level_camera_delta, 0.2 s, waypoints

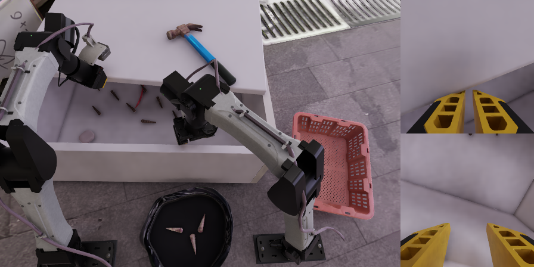R 20 644 296, -4 100 8, 95 1 32, 46. L -275 628 472, 22 92 34, 90 -6 -43, 8. Camera 926, 6 90 43, 100 -7 0

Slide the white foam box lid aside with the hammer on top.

R498500492498497501501 L499506502499499501501
